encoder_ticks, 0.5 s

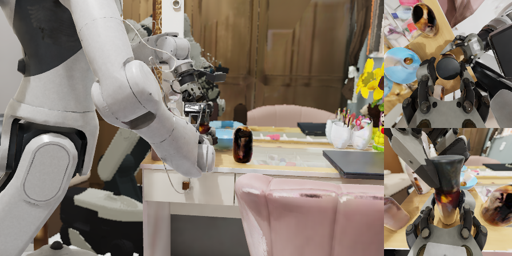R joints -68 -56 33 -70 -70 -21 -40, 388 -30 87, 48 87 6, 87 -49 1, 57. L joints 38 -66 -23 -103 42 7 -68, 384 -33 147, 25 -41 -87, -85 -52 0, 51. Camera -98 -1087 345, 38 90 -20, 92 -39 1
1273,1408,2429,1249,1250,1811,1590,57,2476,1298,1786,878,2526,2128,1279,51

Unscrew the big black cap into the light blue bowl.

1142,1378,2476,1145,1285,2046,1652,17,2500,1262,1787,826,2612,2381,1205,10
